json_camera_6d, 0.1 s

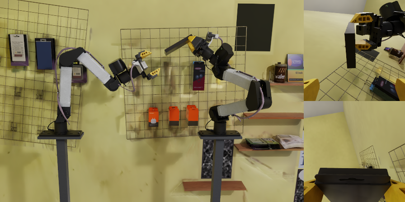R 193 -307 1430, -78 -63 7, 5 6 100, 65. L 9 -200 1439, 88 -48 -1, 48 87 -8, 87. Camera 667, 1 -98 -21
{"right": {"position": [0.193, -0.307, 1.430], "rotation": [0.629, -0.777, 0.018, 0.046, 0.060, 0.997], "gripper": 0.065}, "left": {"position": [0.009, -0.200, 1.439], "rotation": [-0.045, -0.065, -0.997, 0.478, 0.875, -0.078], "gripper": 0.087}}

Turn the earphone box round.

{"right": {"position": [0.194, -0.308, 1.430], "rotation": [0.632, -0.775, 0.012, 0.048, 0.055, 0.997], "gripper": 0.055}, "left": {"position": [0.017, -0.207, 1.437], "rotation": [-0.042, -0.066, -0.997, 0.476, 0.876, -0.078], "gripper": 0.086}}
